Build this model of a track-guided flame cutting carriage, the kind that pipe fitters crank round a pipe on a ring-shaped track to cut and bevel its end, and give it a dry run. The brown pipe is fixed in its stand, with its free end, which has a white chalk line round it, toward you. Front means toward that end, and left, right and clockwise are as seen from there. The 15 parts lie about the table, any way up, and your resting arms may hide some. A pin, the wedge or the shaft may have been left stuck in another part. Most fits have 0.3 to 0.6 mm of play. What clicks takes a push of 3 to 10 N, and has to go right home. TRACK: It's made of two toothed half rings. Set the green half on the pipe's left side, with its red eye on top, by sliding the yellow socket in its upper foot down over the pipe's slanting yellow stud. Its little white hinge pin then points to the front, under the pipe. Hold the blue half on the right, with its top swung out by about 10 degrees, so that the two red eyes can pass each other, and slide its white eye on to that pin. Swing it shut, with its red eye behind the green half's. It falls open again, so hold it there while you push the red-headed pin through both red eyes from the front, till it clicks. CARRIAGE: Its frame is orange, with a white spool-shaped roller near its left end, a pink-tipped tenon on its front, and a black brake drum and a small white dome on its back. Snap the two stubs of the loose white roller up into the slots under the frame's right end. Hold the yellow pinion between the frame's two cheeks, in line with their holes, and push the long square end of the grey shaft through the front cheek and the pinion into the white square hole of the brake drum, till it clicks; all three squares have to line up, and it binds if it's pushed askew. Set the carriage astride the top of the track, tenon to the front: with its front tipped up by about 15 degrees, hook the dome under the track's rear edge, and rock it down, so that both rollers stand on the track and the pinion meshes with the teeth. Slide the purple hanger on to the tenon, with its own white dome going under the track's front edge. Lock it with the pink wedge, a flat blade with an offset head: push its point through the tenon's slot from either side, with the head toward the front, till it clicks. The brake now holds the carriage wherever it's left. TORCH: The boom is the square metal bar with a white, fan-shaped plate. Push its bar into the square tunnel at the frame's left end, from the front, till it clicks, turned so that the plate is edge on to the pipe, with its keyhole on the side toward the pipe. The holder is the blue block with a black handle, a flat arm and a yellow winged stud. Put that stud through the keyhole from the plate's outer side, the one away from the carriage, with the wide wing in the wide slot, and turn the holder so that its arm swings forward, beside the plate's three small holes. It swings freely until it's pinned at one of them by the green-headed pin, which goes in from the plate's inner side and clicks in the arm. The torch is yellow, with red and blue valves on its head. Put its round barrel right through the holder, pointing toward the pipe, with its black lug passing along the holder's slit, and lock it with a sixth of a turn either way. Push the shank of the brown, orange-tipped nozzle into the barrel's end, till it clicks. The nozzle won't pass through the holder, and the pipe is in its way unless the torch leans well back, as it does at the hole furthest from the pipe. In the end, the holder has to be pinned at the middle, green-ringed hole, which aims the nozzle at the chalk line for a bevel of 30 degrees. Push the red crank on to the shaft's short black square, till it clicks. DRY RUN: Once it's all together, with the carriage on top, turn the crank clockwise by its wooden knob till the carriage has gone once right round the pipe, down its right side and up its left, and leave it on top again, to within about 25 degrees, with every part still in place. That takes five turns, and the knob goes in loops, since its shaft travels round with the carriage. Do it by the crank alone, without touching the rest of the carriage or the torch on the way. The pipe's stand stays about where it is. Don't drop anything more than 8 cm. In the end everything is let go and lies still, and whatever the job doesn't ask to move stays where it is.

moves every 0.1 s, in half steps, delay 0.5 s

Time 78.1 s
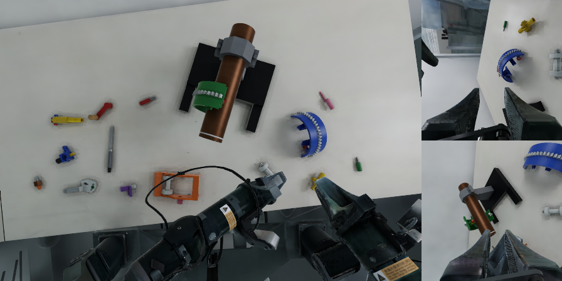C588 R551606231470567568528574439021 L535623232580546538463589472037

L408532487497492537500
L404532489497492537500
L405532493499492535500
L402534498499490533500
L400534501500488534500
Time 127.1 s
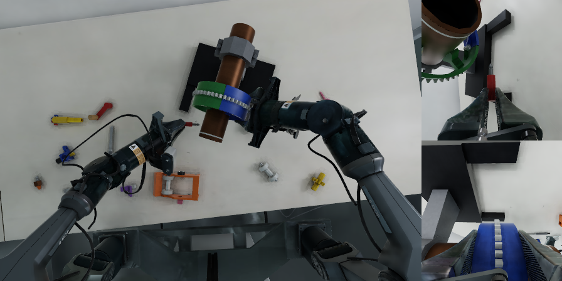C588 R518643271445581519470501405056 L479651266567553551485577439011

R484506501499498496490
R484504504499496499490
R486504506499494501490
R484506507499494504490
R484506510500496506490
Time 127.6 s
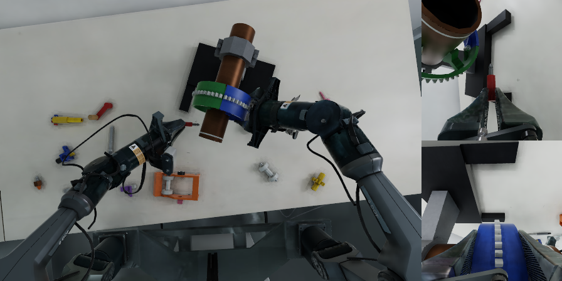C588 R518643271446582519469501405056 L479651266567553551485577439011

R484508507501498504490
R486508506501502501490
R490506504
R493504504
R496502501501502504490
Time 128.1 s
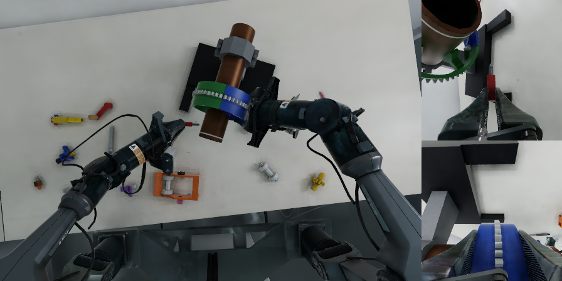C588 R518643271447583517470500405056 L479651266567553551485577439011

R499502501
hold
hold
hold
hold
L492478483492488497490
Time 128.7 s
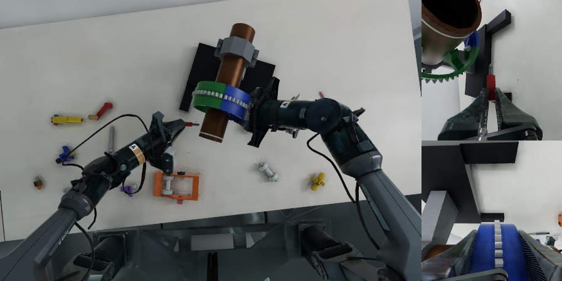C588 R518643271445582517470500405056 L479651266567553551485577439011

L483456466482478496490
L479446465477466494490
L475452469477460494490
L476456482480456491490
L479458490483454489490
L483462494483454486490
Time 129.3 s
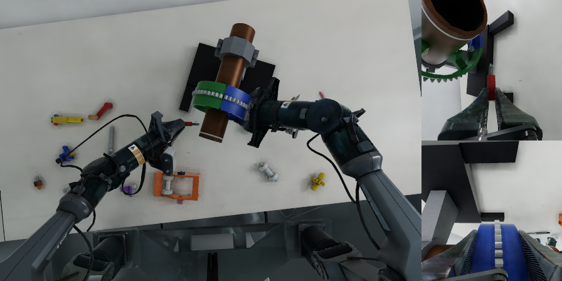C588 R518643271445581518469500405056 L479647266567553553489577437011

L486462497484454484490
L489458500484454479490
L494454503486456477490
L499458501483456475490
L501464499482458473490
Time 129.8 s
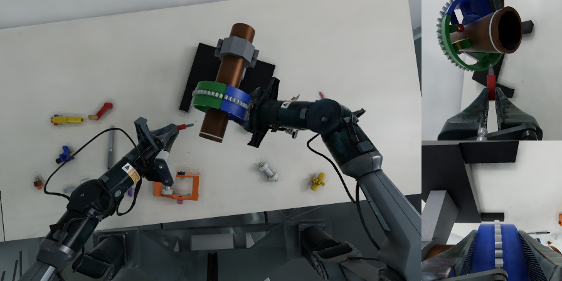C588 R518643271445581518469500405056 L477634261555554563512570430011

L503472494479460473490
L507476493477462475490
L514482489475462475490
L516486487475462475490
L521492484473464476490
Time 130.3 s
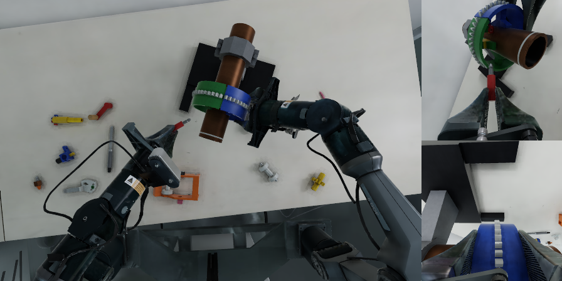C588 R518643271445581518469500405056 L477625260544553573542560432011

L524500484473464476490
L531510486472466477490
L534516486469464477490
L538520487469464480490
L540524489470464482490
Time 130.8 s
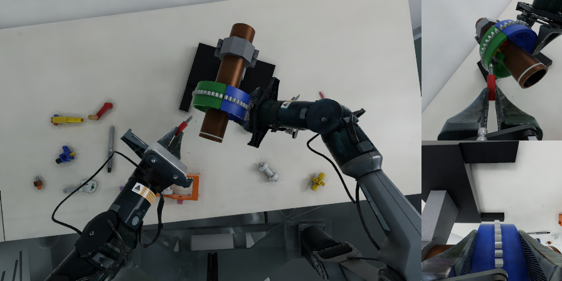C588 R518643271445581518469500405056 L481620258535556575569539439011

L527522493477474489490
L523522497483478491490
L520522500486480494490
L521522501487480496490
L517522500489482497490
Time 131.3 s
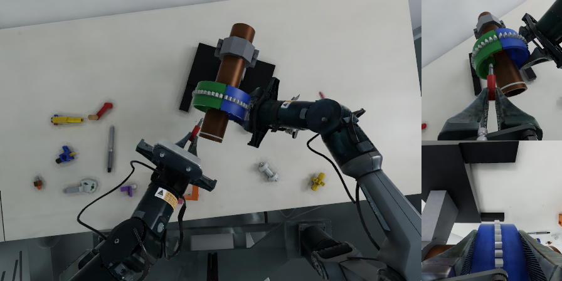C588 R518643271445581518469500405056 L490620254529564572586515452011

L508518500493488499490
L504516504494492500490
L503516511496494501490
L503516514497494503490
L503516517497494503490
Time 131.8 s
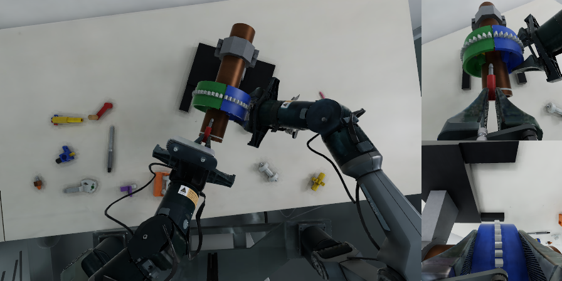C588 R518643271445581518469500405056 L496622253524568569593503464011

L500514514497494503490
L497512511
L493510507
L492508506
L492508506
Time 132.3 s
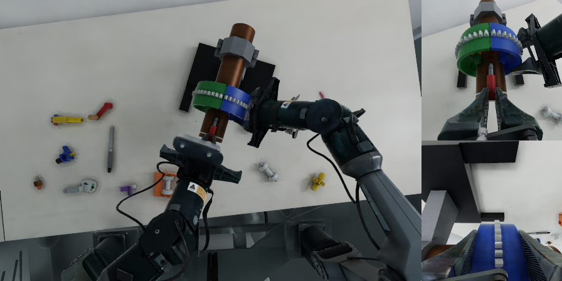C588 R518643271445581518469500405056 L499624254523570568595500468011

L492508506
L493508504
L494506503
hold
hold
hold
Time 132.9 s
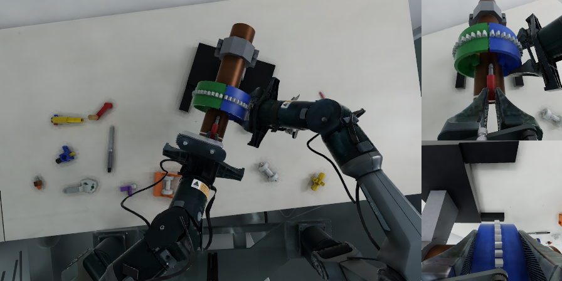C588 R518643271445581518469500405056 L500625255523570568595500469011

hold
L501498504
L503498508
L504500513
L504500513
L506500511
L506500511
L506500511
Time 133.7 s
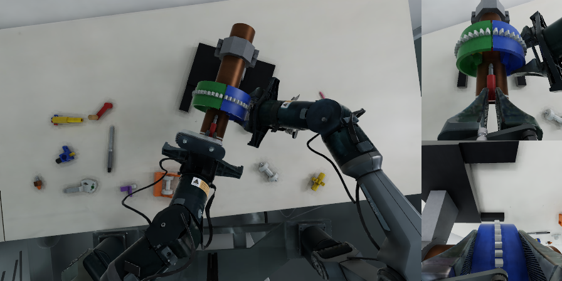C588 R518643271445581518469500405056 L499626256521571568595501470011

L506500511
L508500511501502499490
L508500511
L508500511
L511498511
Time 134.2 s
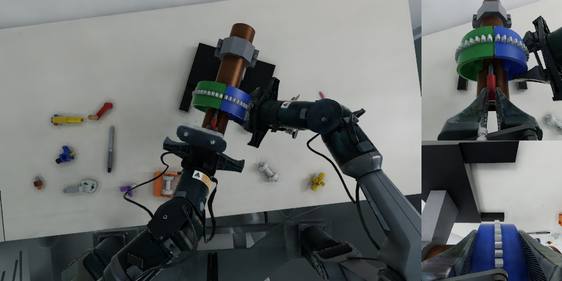C588 R518643271445581518469500405056 L499626259520571568596500471011

L511496508
L510496504
L508496500
L507498499
L507498499
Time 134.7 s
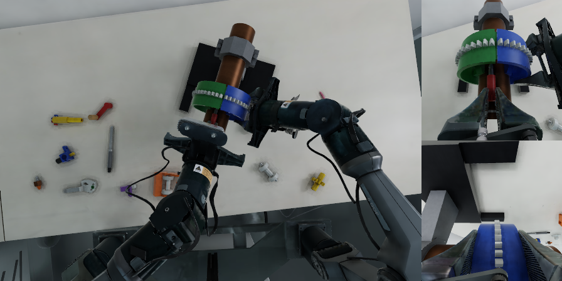C588 R518643271445581518469500405056 L500626261519571568596501472011

L507498499
L504498499
hold
hold
hold
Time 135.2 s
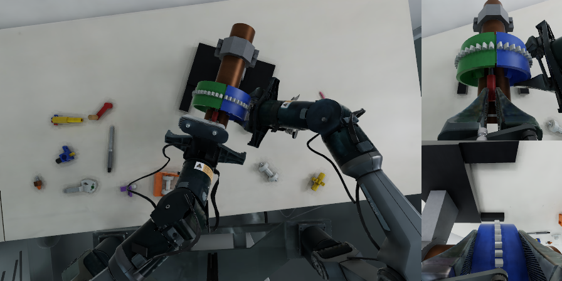C588 R518643271445581518469500405056 L500626262520571568596501472011

hold
L501500499501498501490
L501500501
L501500504
L501500507
L500502508
L499502510
L500502508
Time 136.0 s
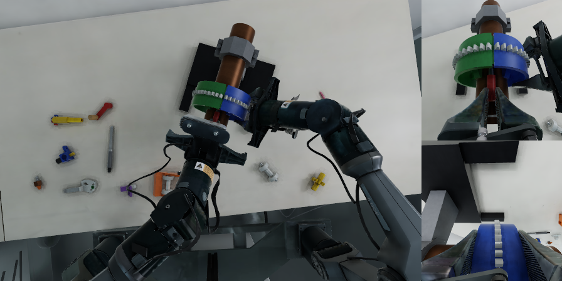C588 R518643271445581518469500405056 L501626262521570568596500470011

L501500510
L503500511
L501502510
L500502511
L500502511
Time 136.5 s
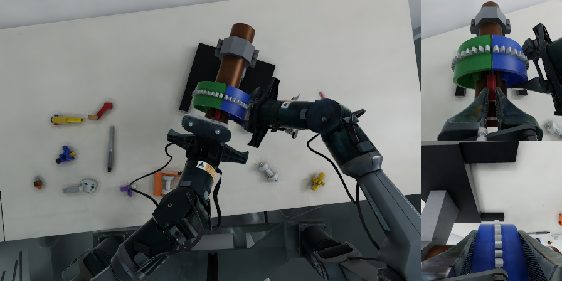C588 R518643271445581518469500405056 L502626263521570568596500471011

L501502510
L501502510
L501502510
L501502510
L501502510
L501500510
L501500510
L501502510
L501502510
L501502510
L501504510
L504506510504502501490
L501506510
L501508510503504500490
L500508511
L497506511501504501490
L497504511
L496498504499500501490
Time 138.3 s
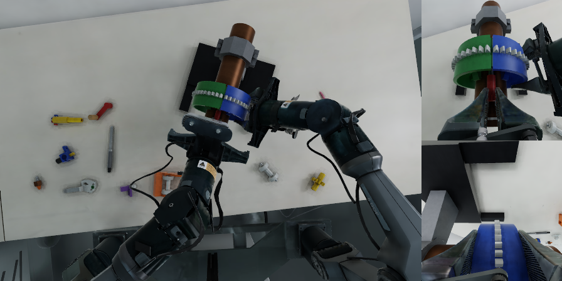C588 R518643271445581518469500405056 L502626262520571568596500472011

L497498500
L499496499499496501490
L499498496500496500490
L500498494
L497500497
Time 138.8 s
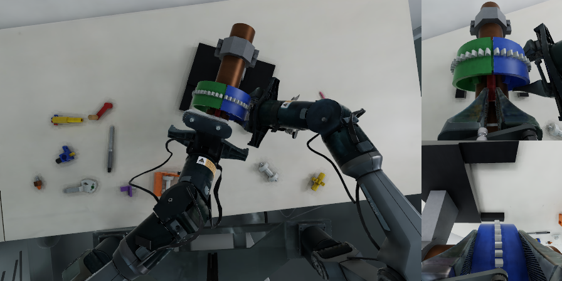C588 R518643271445581518469500405056 L502626264521570568595501470011

L496500499501500501490
L496500499
L496500499
L497502497
L497502497
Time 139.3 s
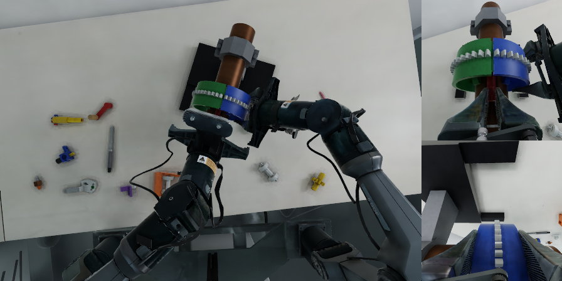C588 R518643271445581518469500405056 L502626265521570568596500471011

L497500497
L497500497
L497500497
L497500497
hold
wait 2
